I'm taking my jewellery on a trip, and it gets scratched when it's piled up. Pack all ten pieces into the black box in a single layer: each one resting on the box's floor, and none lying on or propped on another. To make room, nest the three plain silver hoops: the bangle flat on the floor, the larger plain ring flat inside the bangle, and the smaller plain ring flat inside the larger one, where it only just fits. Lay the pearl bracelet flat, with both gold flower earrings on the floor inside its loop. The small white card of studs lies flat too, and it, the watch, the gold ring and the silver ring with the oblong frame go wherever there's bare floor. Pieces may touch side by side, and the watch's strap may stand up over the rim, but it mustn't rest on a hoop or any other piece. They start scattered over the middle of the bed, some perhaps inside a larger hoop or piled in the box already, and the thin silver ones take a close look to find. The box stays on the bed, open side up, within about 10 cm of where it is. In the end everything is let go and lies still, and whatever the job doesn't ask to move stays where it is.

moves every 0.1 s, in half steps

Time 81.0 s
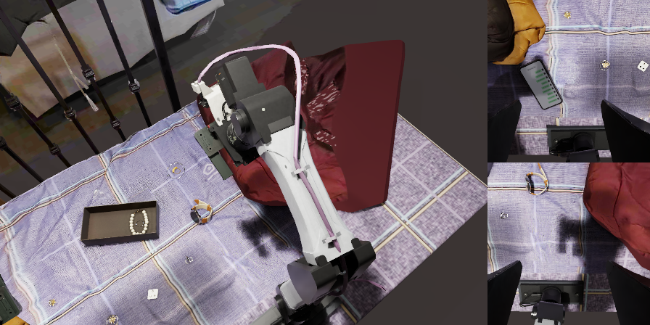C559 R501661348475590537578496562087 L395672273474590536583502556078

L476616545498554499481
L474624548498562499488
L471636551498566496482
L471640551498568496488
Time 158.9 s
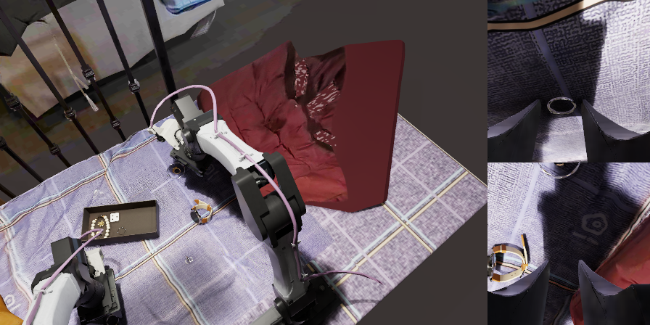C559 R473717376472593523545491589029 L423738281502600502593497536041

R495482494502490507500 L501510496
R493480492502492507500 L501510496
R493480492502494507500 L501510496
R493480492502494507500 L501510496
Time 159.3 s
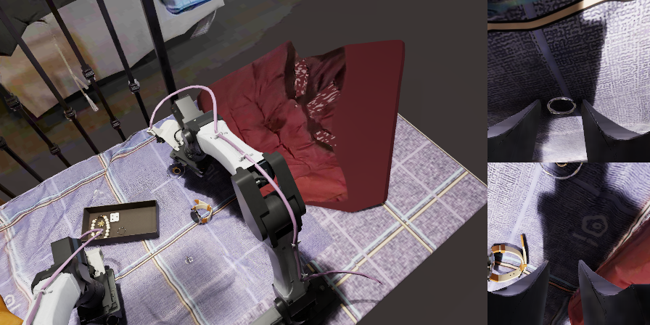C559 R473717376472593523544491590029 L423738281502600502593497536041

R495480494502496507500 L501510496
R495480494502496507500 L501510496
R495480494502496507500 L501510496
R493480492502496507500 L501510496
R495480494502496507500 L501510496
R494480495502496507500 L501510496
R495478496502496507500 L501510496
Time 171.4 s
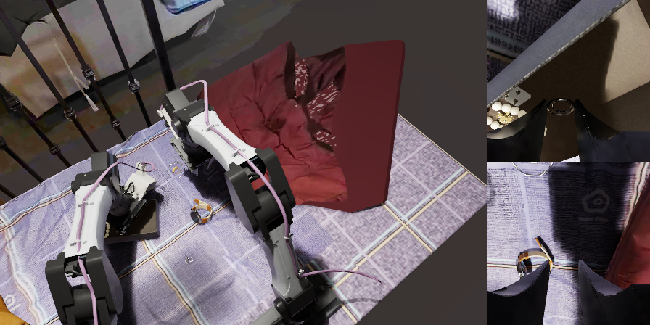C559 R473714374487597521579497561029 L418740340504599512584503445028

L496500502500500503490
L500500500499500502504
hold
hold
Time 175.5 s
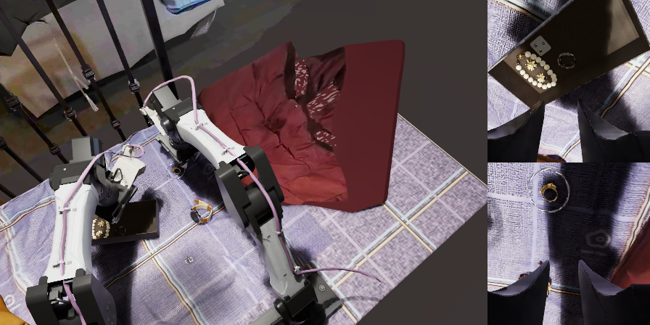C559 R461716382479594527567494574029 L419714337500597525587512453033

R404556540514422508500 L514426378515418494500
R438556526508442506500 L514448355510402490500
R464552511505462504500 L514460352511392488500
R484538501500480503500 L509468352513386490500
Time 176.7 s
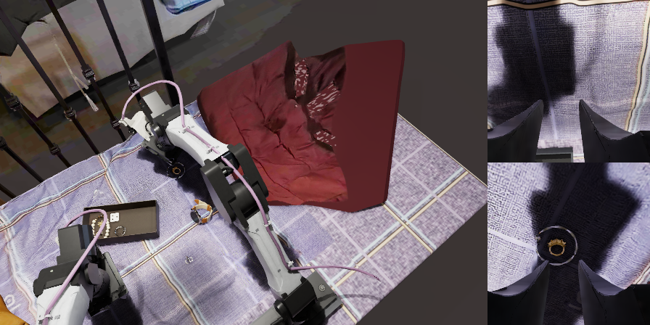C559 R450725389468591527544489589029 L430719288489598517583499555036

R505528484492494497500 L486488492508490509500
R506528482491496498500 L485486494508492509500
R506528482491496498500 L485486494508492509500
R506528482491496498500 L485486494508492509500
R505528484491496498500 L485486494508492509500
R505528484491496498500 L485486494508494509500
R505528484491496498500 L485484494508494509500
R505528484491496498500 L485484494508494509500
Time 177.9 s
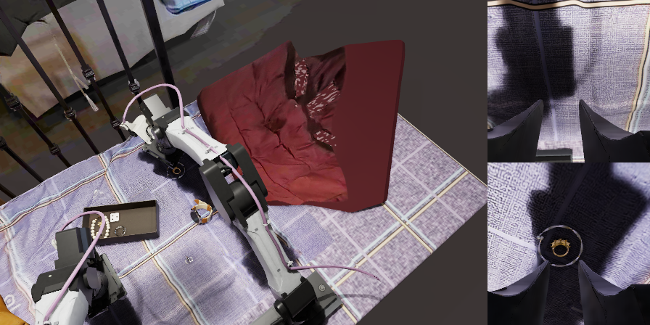C559 R450728388469592525543491590029 L428718288487597519582500557036

R502504494 L492494497504496505500
R502504494 L497500498
R502504494
R502504494
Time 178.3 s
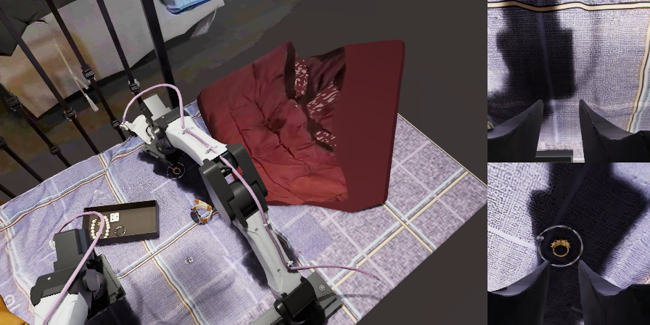C559 R450728388469592524543491590029 L428717288485597520581501558036

R502504494
R502504494
R502504494
R501504496
R502504497
R502504497
R501502498
hold
R501502498
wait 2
R496512499499500502505
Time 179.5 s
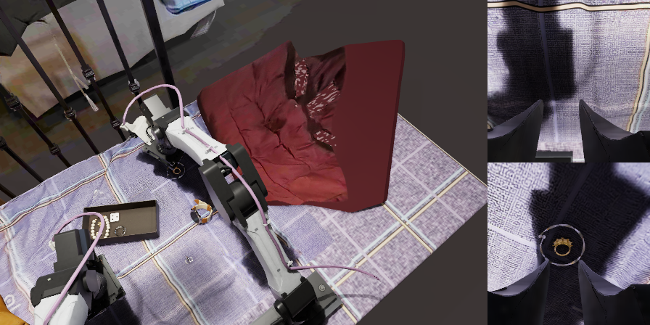C559 R451728387469592523542492590030 L428717288485597520581501558036

R491522498496498502505
R493532500
R494536505
R494528508500500500500
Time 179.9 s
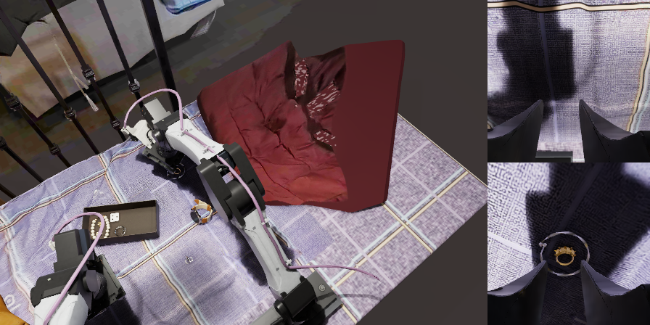C559 R450733387469593521542494591034 L428717288485597520581501558036

R496526505
R498524503
R498518503500500500500
R503522500497500498500
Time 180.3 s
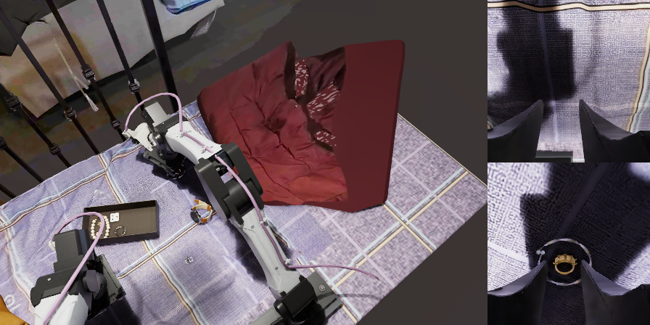C559 R450736387469593520542494591034 L428717288485597520581501558036

R505530496495500496500
R501520498
R500510500498500499500
R502510501
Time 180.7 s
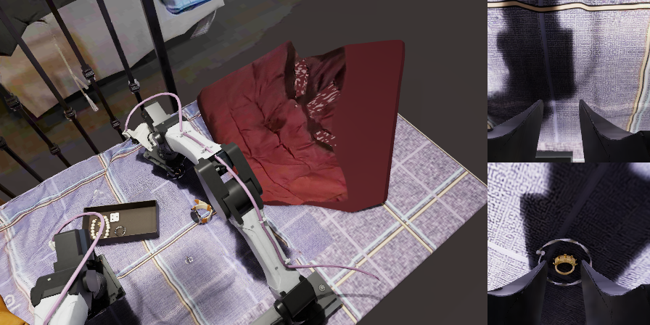C559 R450737387469593520542494591034 L428717288485597520581501558036

R500510500
R500510500
R500510500
R500510500
R500510500
R502510501
R500510500
R500510500
R500510500
R500510500
R502510501
R502510501
R500510500500500500480
R500512500500500500480
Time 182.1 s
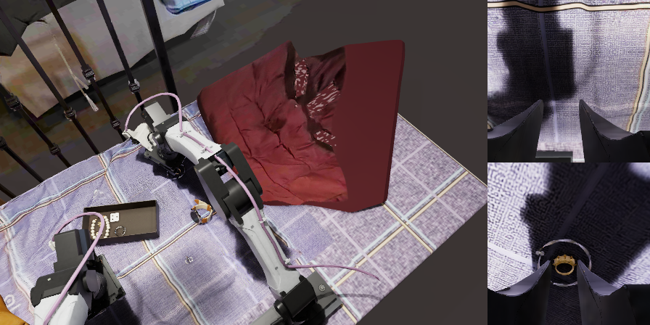C559 R450737387469593520541494591022 L428717288485597520581501558036

R501512498498502499488
R501512498
R501512498
R501512498
R501512498498500499506
R501512498
R501512498
R501512498
R501512498
R501512498
R501512498
R501512498
R501510498
R501510498
R501510498
R501510498
R501510498
R493466510505502504500
R484420521511502508500
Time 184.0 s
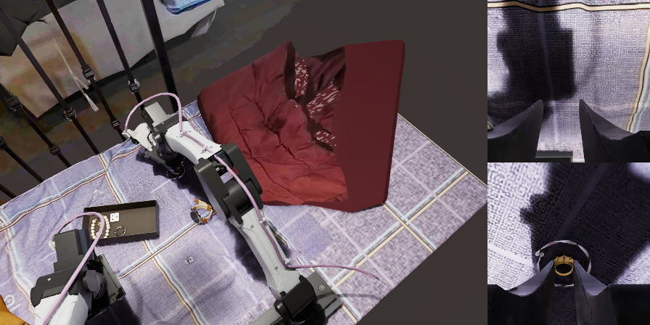C559 R450737387470593520541494591018 L428717288485597520581501558036

R484376515513500510500
R480336513514500511500
R465330483515522516500
R451334458517542520500
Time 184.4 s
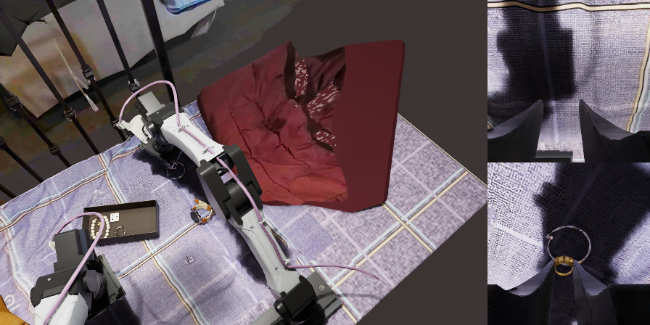C559 R447725385470594519544495590018 L428717288485597520581501558036

R439366419516572525500
R435396393515594526500
R435422383512608527500
R437434387514616528500
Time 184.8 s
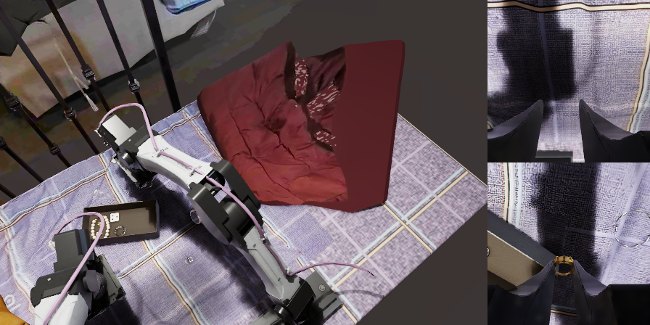C559 R434719364474591532573497569018 L428717288485597520581501558036

R443460407517622528500
R447478425521626528500
R467484465521598526500
R485498496519570522500
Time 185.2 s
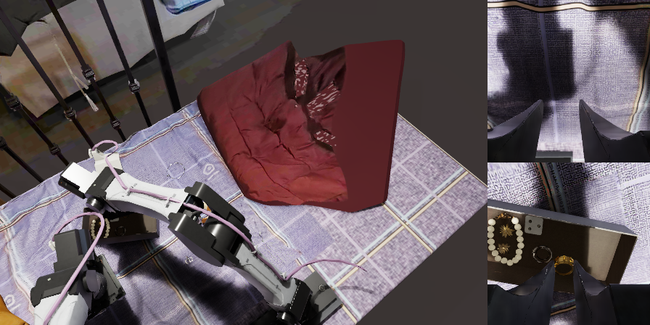C559 R424722346486588546596500529018 L428717288485597520581501558036

R500500520516542515500
R510496527514528508500
R510484523511518506500
R509476522511514506500
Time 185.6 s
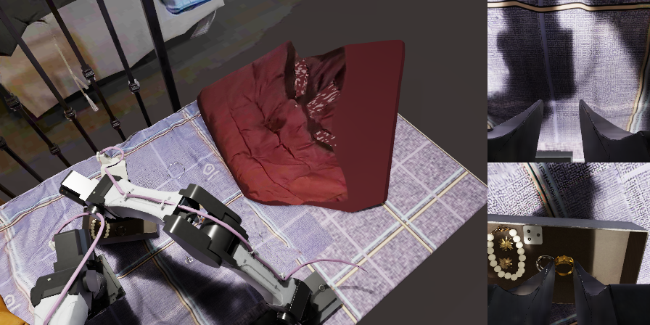C559 R424726346489587549598502518018 L428717288485597520581501558036

R507472520511510506500
R507470520512510504500
R508470519510508503500
R509468522510508503500
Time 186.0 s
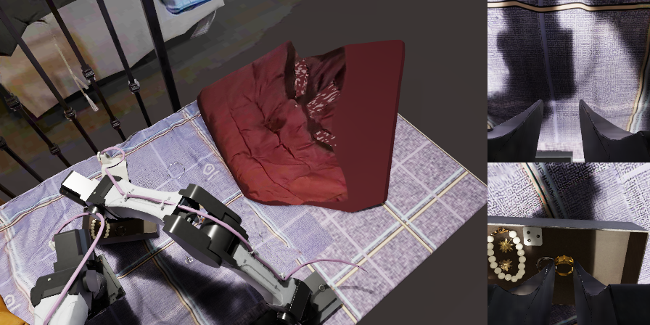C559 R424726346489587549598502518018 L428717288485597520581501558036

R507468520510508503500
R507468520510508503500
R507468520510508503500
R507468520509508504500
R507466520509508504500
R507466518509508504500
R507466518509508504500
R510496527515510496500
R513526535520512490500
R510538533516512489500
R511530526510510493500
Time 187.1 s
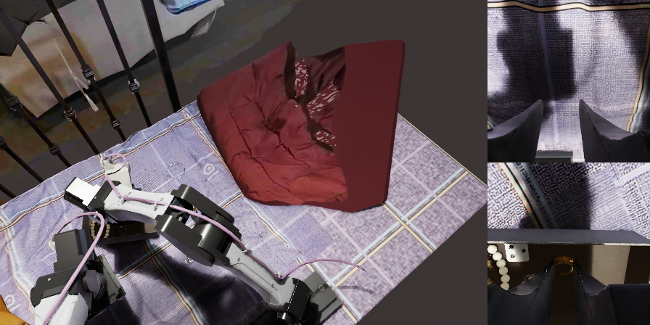C559 R425735348496586551599495516018 L428717288485597520581501558036

R502502524510508500500
R498490523512506504500
R499496522510506503500
R504502521508506499500
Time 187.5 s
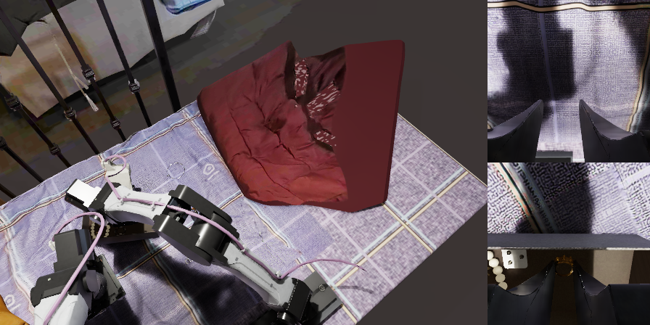C559 R425737349496586551599495515018 L428717288485597520581501558036

R511514516506506495500
R512522514505506494500
R510510517507506498500
R507498518507506500500
R507498518507506500500
R506498515507506500500
R506498515507506500500
R508498516507506500500
R507498518506506499500
R508498516507506498500
R506498515506506499500
R506498515506506499500
R508498516507506498500
R506498515506506499500
R506498515506506499500
R506498515506506499500
R506498515506506499500
R508494519508508499500
R509490522513508500500
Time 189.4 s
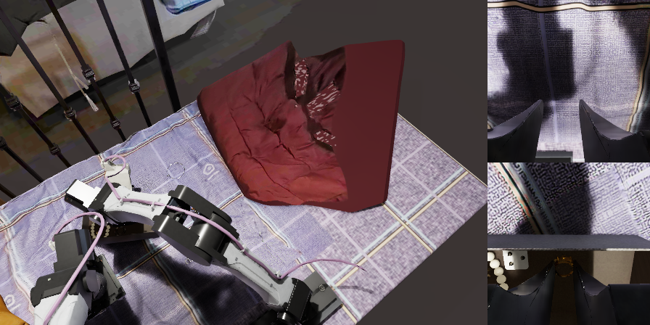C559 R424737349496585552599495515018 L428717288485597520581501558036

R507490520512508497500
R510492520512506497500
R510496517510506497500
R511500516507504498500
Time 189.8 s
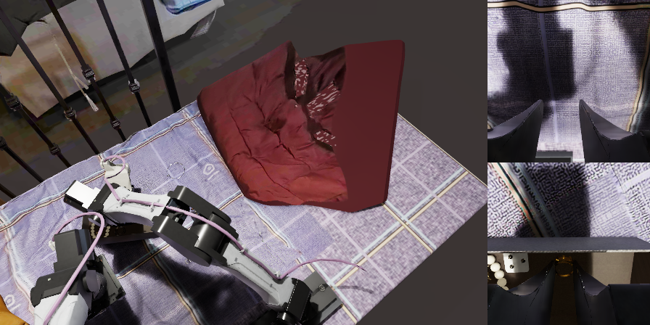C559 R424737349497584554599495514018 L428717288485597520581501558036

R512498514505504496500
R512500514505504496500
R510498513505504496500
R510498513505504496500
R509498514507504498500
R509498514507504498500
R510498513505504496500
R512498514505504496500
R509498514507504498500
R509498514507504498500
R512498514505504496500
R512498514505504496500
R510498513505504496500
R510498513505504496514
R509496514505504496510
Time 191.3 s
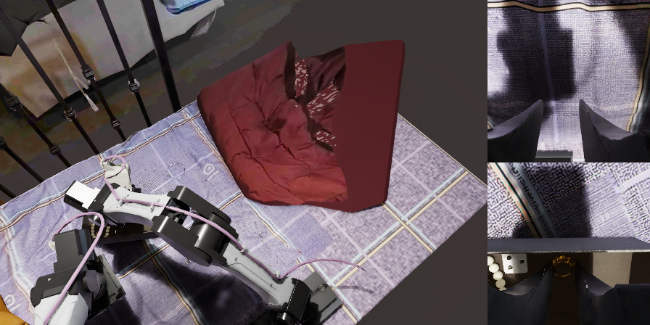C559 R425736350498584555599494514025 L428717288485597520581501558036

R508496513506504499506
R504496511
R492454517507504508500
R479412522509504514500
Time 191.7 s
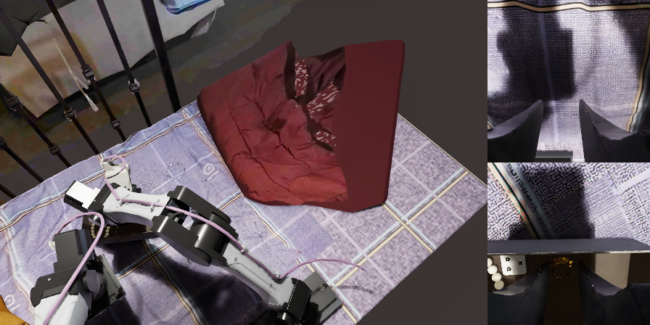C559 R425736350498583555599493513028 L428717288485597520581501558036

R482376521509504514500
R482348521511504516500
R515354539501508516500 L514500511502508497500
R547360558492514517500 L530500523505518496500
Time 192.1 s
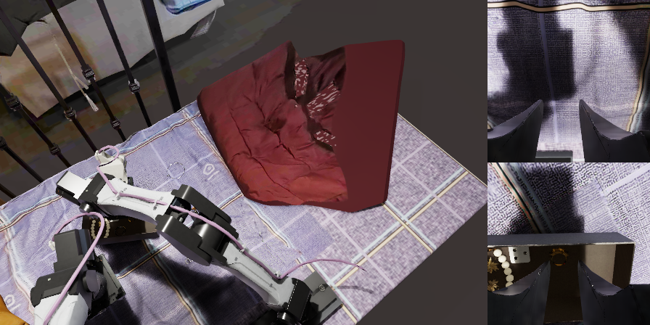C559 R427727351503585552599490512028 L428717288484597521581501558036

R585398584479520514500 L559500547512538494500
R601426599472522514500 L591502566515558494500
R604436598468520519494 L614504578517574490500
R596438595469518521494 L626508585516582489500
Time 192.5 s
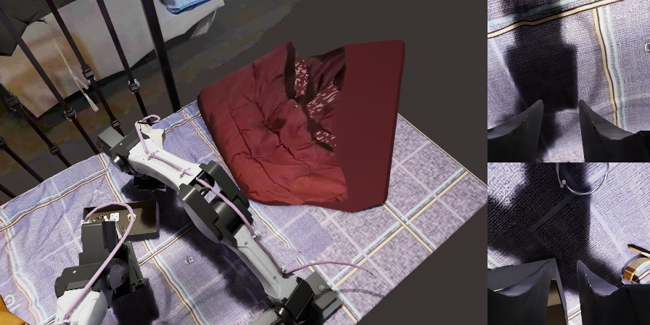C559 R447724367511593534599489496024 L440717298493594534594495534036

R580446590470514523495 L630508590516584489500
R568466589470512520500 L632502597518584489500
R539500572478506516500 L620510590521580488500
R510520560486500515500 L607524578518578489500
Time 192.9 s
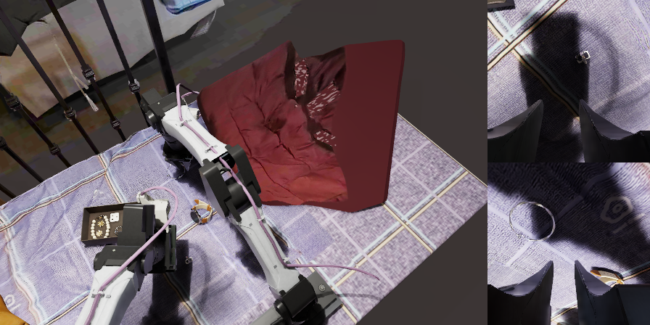C559 R461725382510598516599493485021 L458720313513590542599489494036

R488514539496496512500 L574536548510556493500
R472502524502492511500 L551538529506536495500
R476486515504494511500 L531528516502520497500
R484478511507496510500 L522530504498514496500
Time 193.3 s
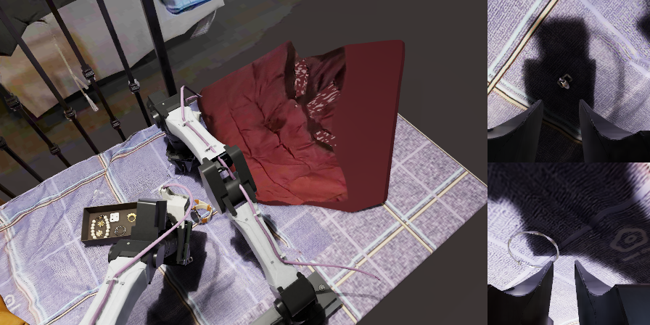C559 R460733386508599513599494486021 L464723319521587545597488478036

R488468509508496509500 L518532496494512498500
R493466502505496506500 L518528493494510498500
R494458501505496506500 L516524492494508498500
R493458502505496506500 L516524492494508498500
R493458502505496506500 L516524492494508498500
R495458504505496506500 L516524492494508498500
R493458502505496506500 L517524490494508498500
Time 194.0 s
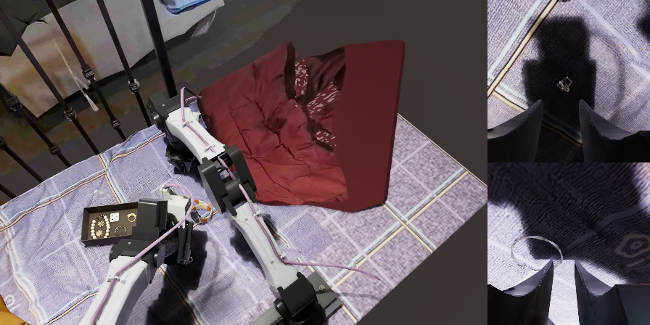C559 R459734386507599513599495486021 L464724319522587545597488477036

R495458504505496506500 L516522492494508498500
R495458504505498506500 L516522492494508498500
R495458504506498505500 L516522492494508498500
R495458504506498505500 L516522492494508498500
R495458504506498505500 L516522492494508498500
R495458504506498505500 L516522492494508498500
R495458504506498505500 L513518492494508498500
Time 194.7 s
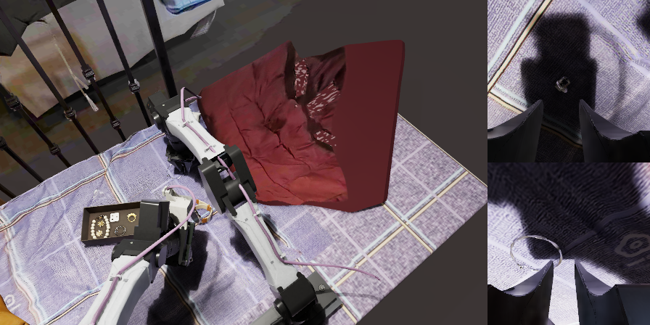C559 R459734386507599513599495486021 L465726318523587543596487475036

R494460505508498506500 L509512494497504498500
R492460507508498506500 L507504498
R494460505508498506500 L504502498
R494462505508498506500
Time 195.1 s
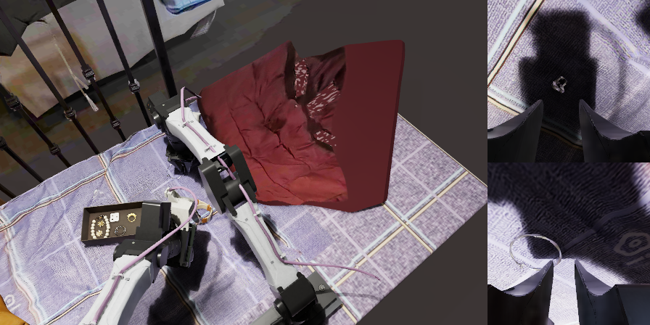C559 R459734386507599513599495486021 L466727318524588542596486474036

R494464505506498505500
R494466505506498505500
R494468505506498505500
R494468505506498505500
R494468505506498505500
R494468505506498505500
R494468505505498506500
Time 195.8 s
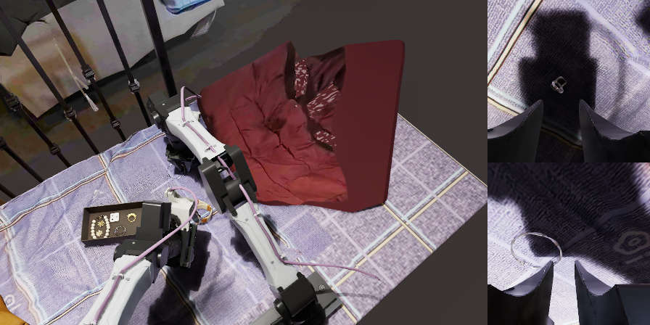C559 R459733386507599513599495487021 L466727318524588542596486474036

R494470505505498506500
R495476504504498505500
R496484502
R496488502
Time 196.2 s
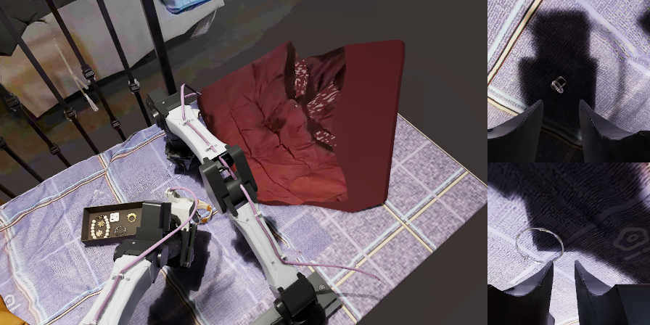C559 R459731386505599514599497487021 L466727318524588542596486474036

R496488502
R496488502
R496488502
R496488502
R496488502
R496488502
R496488502
R496488502
R498488503
R495508504 L503514502498502499500
R492528504499498502500 L506526505495502496500
R495536504 L505540504491502498500
R500542500 L502546501492500501500
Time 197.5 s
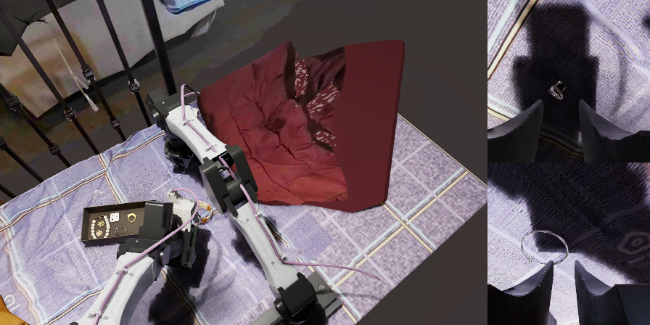C559 R458731387503599516599499488021 L467732318525588539595485474036

R501548498494500495500 L500536507
R506556492490500493500 L500528507
R508566489489500492500 L498526499494500501500
R510572487487500490500 L498526493492500501500
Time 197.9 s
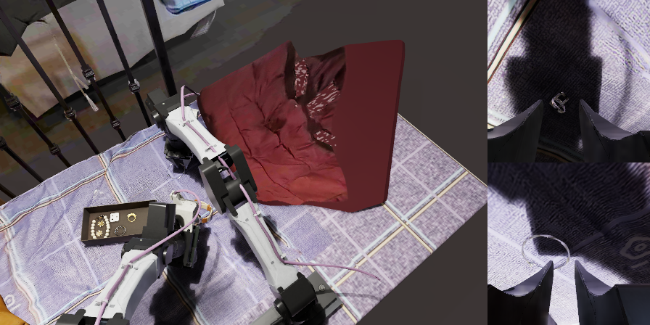C559 R458732388503599516599499488021 L467736319525589538595484474036

R508558489489500492500 L496524492492500501500
R506544492492500494500 L498524493492500501500
R504534495494500495500 L497506498497500500500
R504532495495500496500 L498492503502500501500
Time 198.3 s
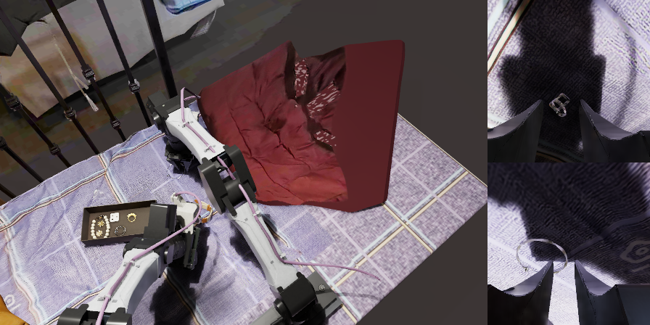C559 R458734387505599514599497488021 L467738318525590536595484474036

R502532497 L498492503
R504534495495500496500 L498492503
R504534495495500496500 L498494503
R504534495494500495500 L498494503
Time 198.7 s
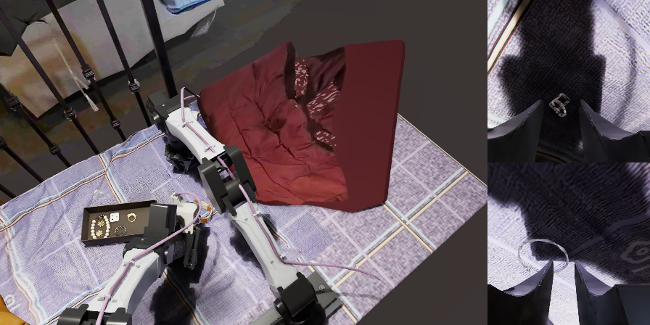C559 R458734387504599515599498488021 L467738318525590536595484474036

R505534494494500495500 L499494502
R505534494494500495500 L498494503
R504536495494500495500 L498494503
R504536495494500495500 L498494503
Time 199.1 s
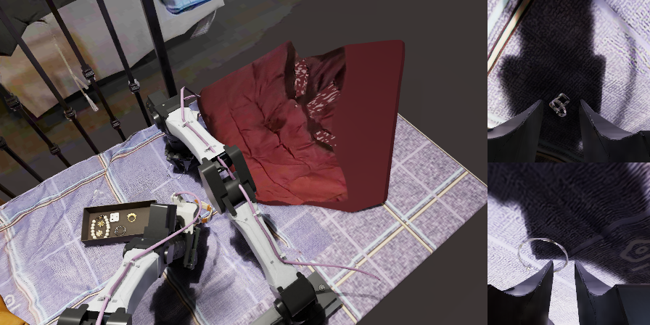C559 R458734387504599515599497488021 L467738318525590536595484474036

R504536495495500496500 L499494502
R505540494494500495500 L498494503
R506540492494500495500 L498494503
R507540490492500494500 L499494502
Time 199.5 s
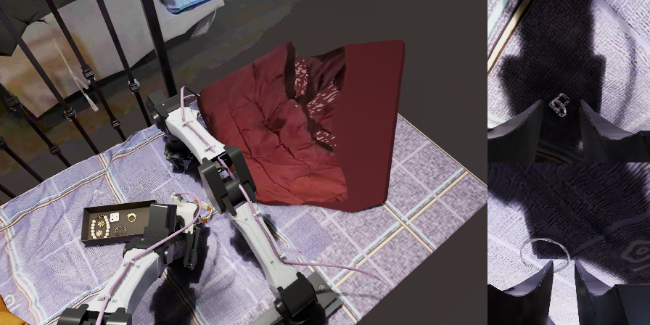C559 R458734388504599515599498488021 L467738318525590536595484474036

R507540490492500494500 L498494503
R500500500500500500500 L500500500
hold
hold
hold
hold
hold
R500500500
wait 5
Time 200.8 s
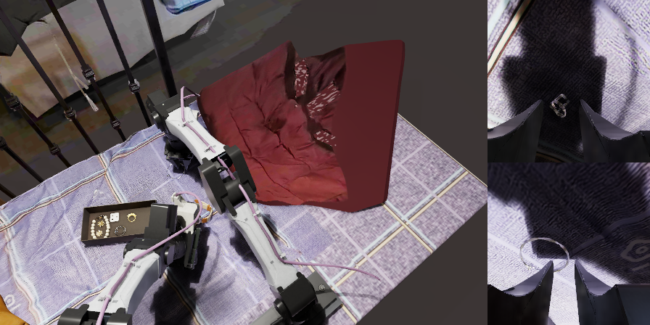C559 R458733388504599515599498488021 L467738319525590537595485474036

hold
hold
hold
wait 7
R499464502506500505500 L498500499498500499473
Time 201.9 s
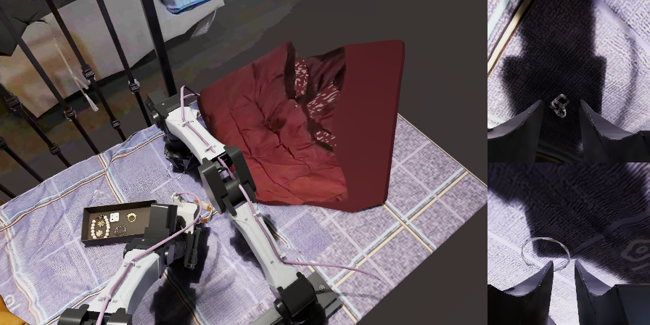C559 R457733388504599516599498488021 L467738319524590537595485474031

R496424505513500510500 L498500499498500499472
R510388487513500510500 L503502500500500497484
R522358471511500508500 L503502500498500496489
R541350446506500505500 L503502500498500496489
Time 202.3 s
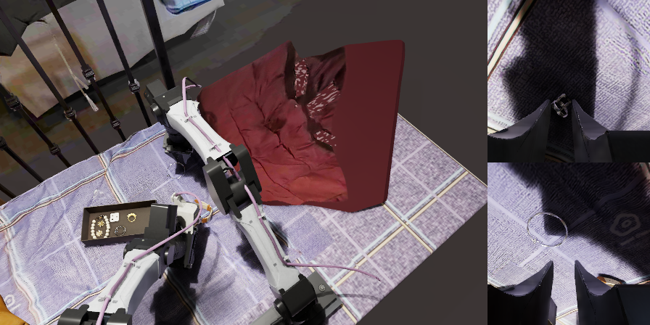C559 R459718385501598519599502488021 L467738319524590537595486474021

R553360430502500501500 L503502500500500497489
R558432423494500495500 L503466512505500496490
R555498427493502492500 L505430526512500497490
R540544447492502491500 L500390530512500497490
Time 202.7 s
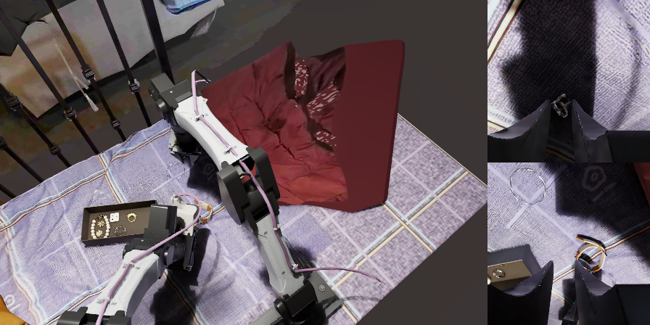C559 R467707374502598518599500488021 L466737316523591533596485475021

R527556468493500492500 L498352546518502496490
R512538487 L467350580527490500490
R510520490 L437370600532478504490
R508502493 L405422609528468509490
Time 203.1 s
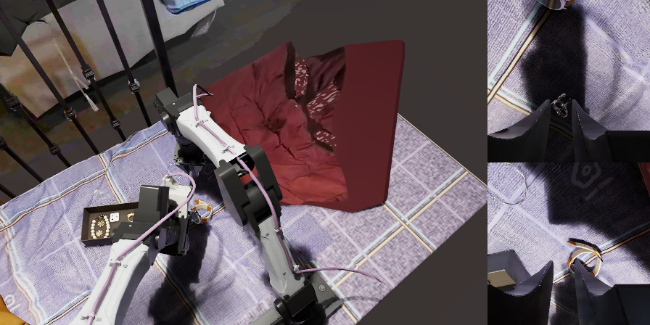C559 R469716372505599514599497488021 L463720324522589541596487477021

R508494493 L380462612525460514490
R505490496 L373486622524458515490
R506490495 L370498625522458517490
R505488496 L379504617524458515490
